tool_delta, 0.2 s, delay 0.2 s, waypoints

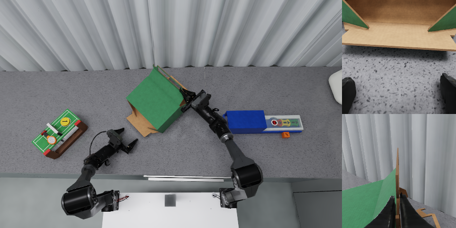R 56 840 463, -70 0 72, 72 2 70, 2. L -219 1038 305, 56 45 69, 77 2 -64, 90. Camera 1056, 0 92 38, 100 0 0

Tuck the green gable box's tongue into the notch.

R471524502502499514498 L502498499502502499501
